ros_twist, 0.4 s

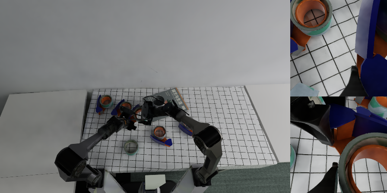R 335 39 150, 21 71 -67, 97 -9 21, 91. L 292 117 132, 41 -20 -89, -46 -89 -1, 42. Camera -95 20 1066, 52 -1 -85, -1 -100 0

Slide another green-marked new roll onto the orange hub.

right_twist: {linear: {x: -0.015, y: -0.027, z: 0.066}, angular: {x: 0.00, y: 0.00, z: 0.00}}
right_gripper: {position: 0.098}
left_twist: {linear: {x: -0.001, y: 0.000, z: -0.001}, angular: {x: 0.00, y: 0.00, z: 0.00}}
left_gripper: {position: 0.000}
